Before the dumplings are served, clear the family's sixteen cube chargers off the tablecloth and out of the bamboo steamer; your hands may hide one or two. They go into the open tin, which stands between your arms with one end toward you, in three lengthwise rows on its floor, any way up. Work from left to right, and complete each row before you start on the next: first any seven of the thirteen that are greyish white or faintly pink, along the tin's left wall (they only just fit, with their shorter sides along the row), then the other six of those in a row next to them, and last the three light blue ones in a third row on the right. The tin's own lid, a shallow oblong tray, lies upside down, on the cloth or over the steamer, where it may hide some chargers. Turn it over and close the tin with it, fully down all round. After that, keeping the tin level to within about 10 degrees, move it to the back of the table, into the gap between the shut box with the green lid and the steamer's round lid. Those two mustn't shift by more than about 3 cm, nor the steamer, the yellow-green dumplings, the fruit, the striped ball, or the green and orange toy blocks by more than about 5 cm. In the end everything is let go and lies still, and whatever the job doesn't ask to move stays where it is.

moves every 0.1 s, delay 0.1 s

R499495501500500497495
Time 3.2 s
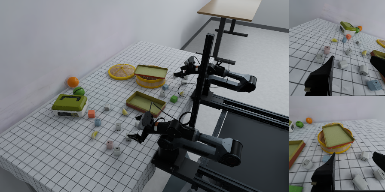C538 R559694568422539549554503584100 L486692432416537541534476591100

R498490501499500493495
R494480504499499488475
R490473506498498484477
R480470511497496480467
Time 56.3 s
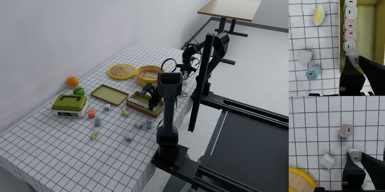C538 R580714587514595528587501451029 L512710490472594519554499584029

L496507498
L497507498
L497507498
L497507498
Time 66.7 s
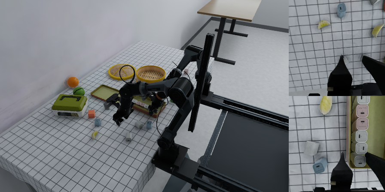C538 R513713483474595518552498585050 L473696445480597515558499581054

R498501501500500500484 L509490493504507507500
R498501501 L503488498504504507500
R498501501500500500513 L498486502504501506500
R498501501500501500513 L496486503504500506500
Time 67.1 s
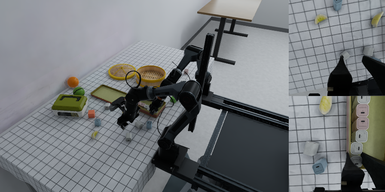C538 R513713483474595518552499585034 L478697441480596518564499577054

R496501503500501500534 L495486504503500505500
R494500504500500500526 L495486503503500505500
R479498513500500501514 L495486503503500505500
R464498521 L495486503503500505500
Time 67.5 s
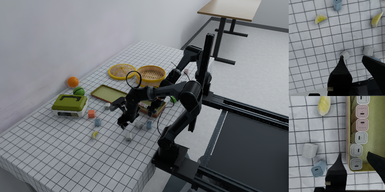C538 R512714485474595518553498585069 L478697441479596519564499577054

R462497522499499501493 L495488503503500504500
R467497518499499500493 L496490503502500503500
R482497508499499500468 L497494502
R492498501499499500471 L499497501
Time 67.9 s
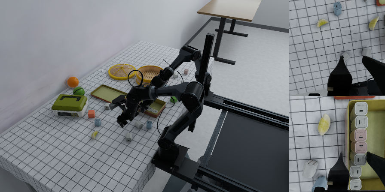C538 R500714493473595519554498584057 L477694441476595521564500577054

R499498498499499499484
R501498497
R501498497
R501499496
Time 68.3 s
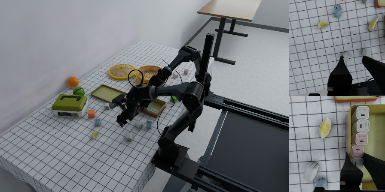C538 R499714493473595518553499585035 L477693441475595521564500577054

R501499497
R501499498
hold
R500499499500500500493
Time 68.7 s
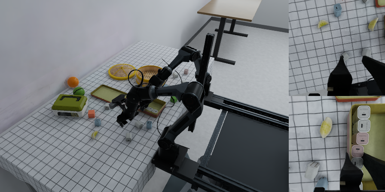C538 R499714492473595517553499585035 L477693441475595521564500577054

R500500500500500501493
R500500500500500501505 L503503505500501500500
R500500500500500500506 L506505511500503500500
R500500500500500500533 L516512524499506499500
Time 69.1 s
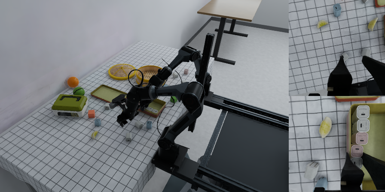C538 R499714492474595518553499585035 L477693442476595521565499576054

R499500501500500500529 L523518533498509498500
R486500509500500501520 L531527537498510498493
R473499517500500501506 L535532537497511498493
R464499522 L531532529498509499493
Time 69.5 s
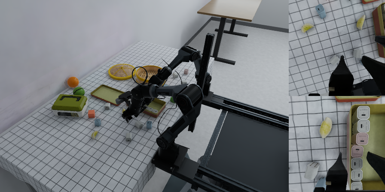C538 R498714493474595518553499585068 L485697453479595524573499568050

R462499525 L525530521498507499500
R475500517500500499472 L514522511499503500500
R489501509501500499472 L506516504
R498501503501500499470 L502510500
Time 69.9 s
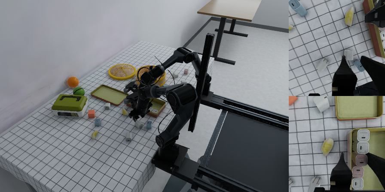C538 R487713499473595517553500585050 L493704460481595524578499563045

R500501501501499499484 L501508498
R499501501500499500495 L502507498
L502507498
R500501501500500500527 L502507498
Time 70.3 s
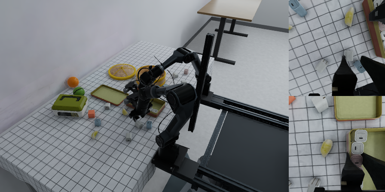C538 R487713500473595518553499585032 L493705461481595525577499563045

R500501500500500500527 L501506498
R494501504500500500526 L501504499
R488500507500500500513
R479499512500500500506
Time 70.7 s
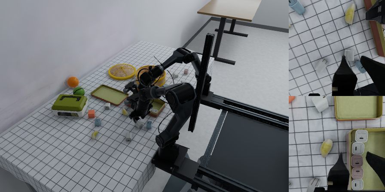C538 R486714500473595518553499585066 L493707460481595524578500563045

R475498517
R482498515500501499479
R491499511501501499479
R498499505501500499468
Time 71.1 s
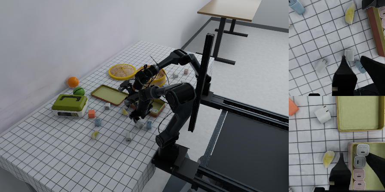C538 R479714504473595517552500585055 L493707460481595524578500563045

R500499502500500499478
R500499501500500500489
hold
R500499501500501500514
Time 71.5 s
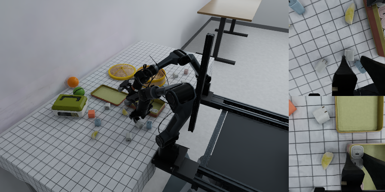C538 R479714504473595518552499585032 L493707460481595524578500563045

R500499501500501500514
R500497501500501500511
R500495501
R501483501
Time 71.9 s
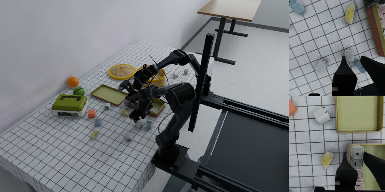C538 R478714504473595517552499585047 L493707460481595524578500563045

R501471501
R503463504
R503457506499501500500
R508460516499504501500
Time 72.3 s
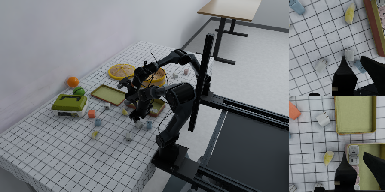C538 R479707505474595518553498585047 L493707460481595524578500563045

R512465527500506501500
R520466540500509501505
R525466548499511501505
R534464556499513501507
